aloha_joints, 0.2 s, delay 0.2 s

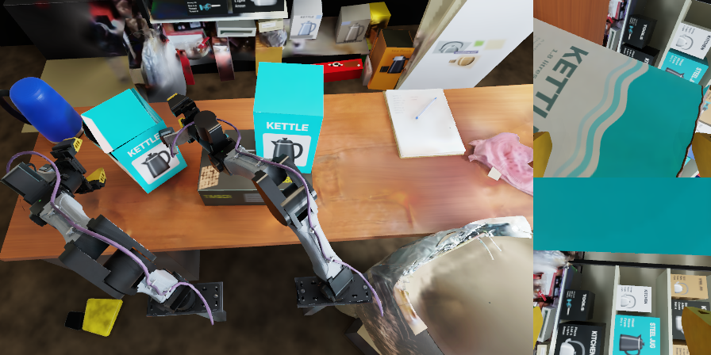R joints 39 131 93 34 -3 -92, 505 217 214, 74 67 -6, 2 6 100, 89. L joints 52 90 65 -15 54 -73, 351 442 227, 91 -14 -38, 41 23 88, 88. Camera -118 -27 966, 46 -1 -89, -5 -100 -1
[0.904, 1.572, 1.129, -0.256, 0.938, -1.265, 0.95, 0.687, 2.279, 1.630, 0.588, -0.048, -1.601, 0.95]

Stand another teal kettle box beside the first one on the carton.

[0.857, 1.679, 1.175, -0.345, 0.983, -1.316, 0.95, 0.655, 2.384, 1.765, 0.507, -0.420, -1.574, 0.95]
